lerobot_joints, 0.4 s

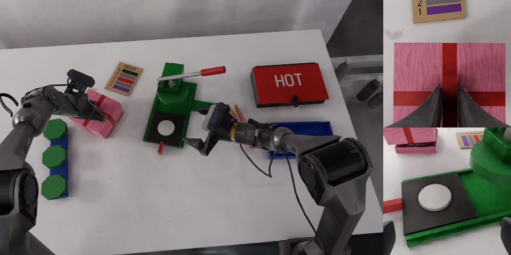R joints 23 114 -48 -64 -44 30, 368 -34 75, 42 78 -47, 88 -48 0, 95. L joints -2 106 -72 -23 38 46, 435 256 97, 40 -20 -89, -51 -86 -4, 12. Camera -3 0 860, 42 -3 -91, -7 -100 0
{"right_j1.pos": 22.7, "right_j2.pos": 113.5, "right_j3.pos": -48.5, "right_j4.pos": -63.5, "right_j5.pos": -43.7, "right_j6.pos": 30.2, "right_grip.pos": 91, "left_j1.pos": -1.6, "left_j2.pos": 105.8, "left_j3.pos": -71.8, "left_j4.pos": -22.8, "left_j5.pos": 38.0, "left_j6.pos": 45.7, "left_grip.pos": 11}

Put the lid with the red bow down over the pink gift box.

{"right_j1.pos": 22.7, "right_j2.pos": 113.5, "right_j3.pos": -48.5, "right_j4.pos": -63.5, "right_j5.pos": -43.7, "right_j6.pos": 30.2, "right_grip.pos": 92, "left_j1.pos": -1.9, "left_j2.pos": 108.3, "left_j3.pos": -71.6, "left_j4.pos": -22.3, "left_j5.pos": 36.6, "left_j6.pos": 45.6, "left_grip.pos": 0}
